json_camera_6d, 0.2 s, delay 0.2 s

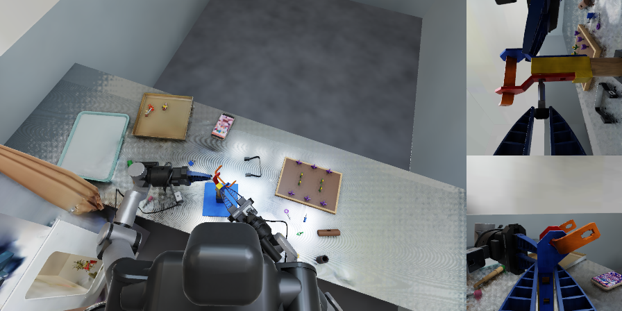R -34 140 1020, -65 -75 10, 74 -60 30, 18. L -105 87 1061, 100 1 1, -1 44 90, 17. Camera 1193, 2 -43 -90
{"right": {"position": [-0.034, 0.140, 1.020], "rotation": [0.170, -0.267, -0.949, 0.742, -0.599, 0.302], "gripper": 0.018}, "left": {"position": [-0.105, 0.087, 1.061], "rotation": [-0.008, 0.900, -0.435, -0.009, 0.435, 0.900], "gripper": 0.017}}

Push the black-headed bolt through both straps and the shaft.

{"right": {"position": [-0.035, 0.140, 1.020], "rotation": [0.170, -0.268, -0.948, 0.742, -0.599, 0.302], "gripper": 0.000}, "left": {"position": [-0.101, 0.091, 1.060], "rotation": [-0.010, 0.900, -0.436, -0.010, 0.436, 0.900], "gripper": 0.000}}
